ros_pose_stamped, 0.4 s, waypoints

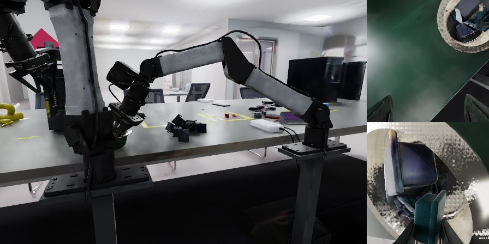R 248 276 54, 23 49 -84, -52 -67 -54, 23. L 256 458 205, 28 -29 -92, -70 -72 1, 67. Camera -446 277 237, 92 -32 -22, -33 -94 0
right_pose: {position: {x: 0.2479, y: 0.2757, z: 0.0541}, orientation: {x: -0.912, y: 0.295, z: -0.035, w: 0.282}}
right_gripper: {position: 0.0228}
left_pose: {position: {x: 0.2559, y: 0.4581, z: 0.2048}, orientation: {x: 0.907, y: -0.368, z: 0.186, w: 0.082}}
left_gripper: {position: 0.0670}

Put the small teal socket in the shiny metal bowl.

right_pose: {position: {x: 0.2478, y: 0.2767, z: 0.0638}, orientation: {x: -0.910, y: 0.294, z: -0.034, w: 0.290}}
right_gripper: {position: 0.0000}
left_pose: {position: {x: 0.2560, y: 0.4580, z: 0.2048}, orientation: {x: 0.907, y: -0.368, z: 0.186, w: 0.082}}
left_gripper: {position: 0.0678}
